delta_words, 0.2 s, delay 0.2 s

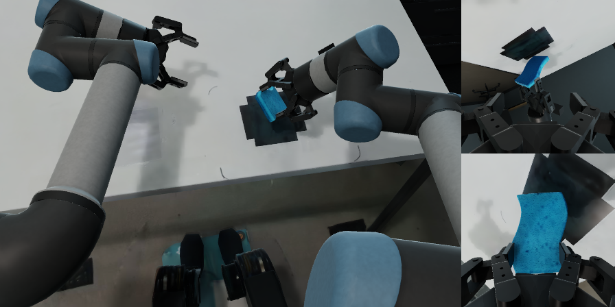R 93 747 587, -56 80 22, 50 53 -69, 55. L -88 674 630, 89 46 -6, 24 -36 90, 85. Camera 856, 0 86 52, 100 0 0

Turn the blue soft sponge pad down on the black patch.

R right 15 down 51 near 12 tipaway 15 ccw 24 tipright 33 close 40 L left 10 up 9 tipaway 1 close 1
